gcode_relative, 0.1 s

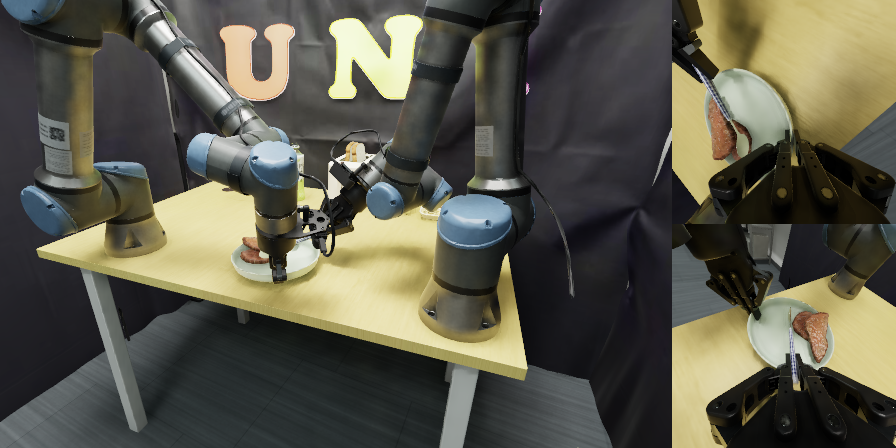R 104 -73 72, -42 60 -68, 64 73 25, 10. L -40 -46 27, 33 22 -92, -77 -50 -40, 8. Camera -614 -402 427, 86 33 -38, 36 -93 1

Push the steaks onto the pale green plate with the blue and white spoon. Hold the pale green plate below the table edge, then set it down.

T1 G91 G1 X0.1 Y0.2 Z-3.0 A0.0 B0.0 C0.0 S0.2
T2 G91 G1 X-1.0 Y-0.7 Z2.1 A-0.2 B0.1 C-0.1 S0.0
